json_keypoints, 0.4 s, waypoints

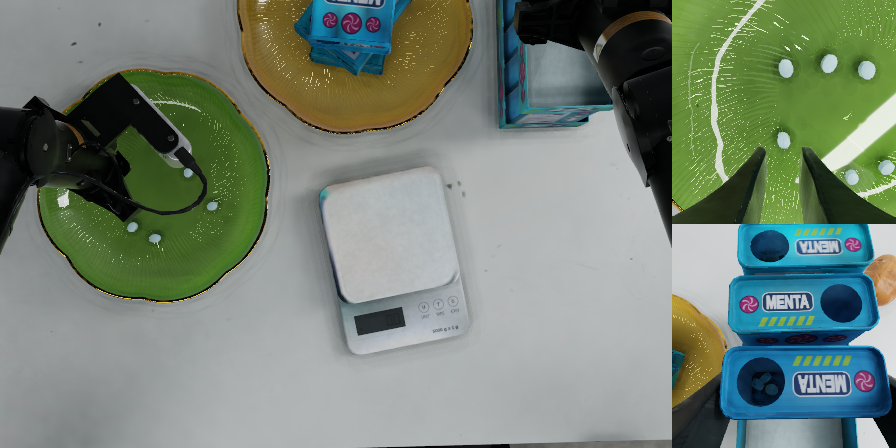R 490 -237 181, 63 -4 -78, -1 -100 4, 80. L 362 222 48, 1 -3 -100, -76 -65 1, 19. Camera 288 -29 805, 0 2 -100, -4 -100 -2
{"right": {"points": [414.5, -233.1, 274.9, 489.9, -187.2, 179.4, 489.2, -287.5, 183.3]}, "left": {"points": [361.6, 225.5, 167.8, 347.7, 209.6, 48.1, 377.0, 234.8, 47.6]}}

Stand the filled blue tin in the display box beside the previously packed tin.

{"right": {"points": [415.5, -232.9, 274.2, 491.9, -190.2, 179.8, 491.2, -283.4, 183.2]}, "left": {"points": [361.6, 225.4, 167.7, 347.2, 209.1, 48.0, 377.2, 234.9, 47.5]}}
